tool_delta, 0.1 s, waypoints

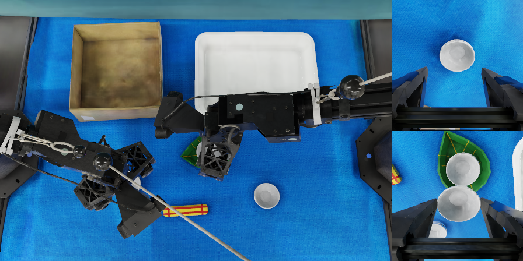R 48 695 166, -1 100 0, 28 1 96, 55. L -148 725 105, 1 100 0, -79 1 -62, 69. Camera 798, 0 96 28, 100 0 0

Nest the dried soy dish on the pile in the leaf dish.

R496501509499499509459 L499501503500499500501
